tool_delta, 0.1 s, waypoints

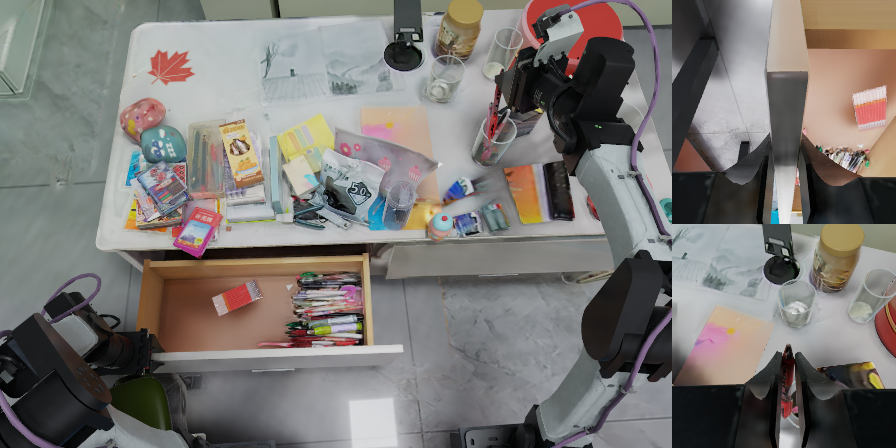R 287 659 549, -38 32 87, 92 4 39, 10. L -352 967 122, 0 100 1, -3 -1 100, 17. Camera 1362, 0 92 39, 100 0 0

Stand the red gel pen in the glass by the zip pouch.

R473514511498508498490 L499495500502498501483
